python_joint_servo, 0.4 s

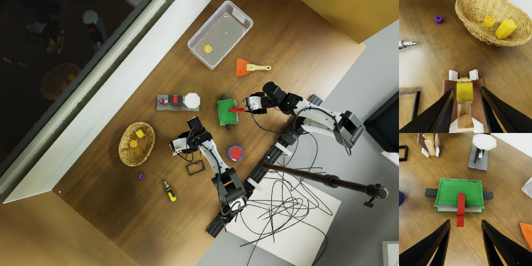R joints 3 63 25 -11 -28 -35, 270 -151 104, 53 50 -68, 73 -68 7, 49. L joints -23 114 72 -37 -42 -78, 401 207 74, 39 56 -73, 85 -52 5, 42. Camera 314 157 1424, 4 -5 -100, -77 -64 0
right.servo_j([0.050, 1.107, 0.430, -0.192, -0.484, -0.612])
right.gripper.move(0.049)
left.servo_j([-0.404, 1.988, 1.251, -0.649, -0.738, -1.358])
left.gripper.move(0.042)

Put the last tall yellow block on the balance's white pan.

right.gripper.move(0.050)
left.servo_j([-0.394, 2.043, 1.277, -0.664, -0.727, -1.382])
left.gripper.move(0.043)
